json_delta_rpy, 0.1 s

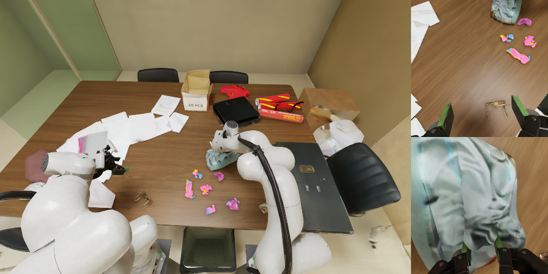R 700 -90 80, 15 9 -98, 82 55 17, 37. L 372 456 373, 47 -39 -79, -63 -78 0, 88. Camera -91 -12 1187, 63 4 -77, 6 -100 -1

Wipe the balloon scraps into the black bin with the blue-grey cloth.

{"right": {"position": {"x": -1.4, "y": 25.9, "z": 0.1}, "rotation": {"roll": 0.0, "pitch": 0.0, "yaw": -0.5}, "grip": 0.00}}
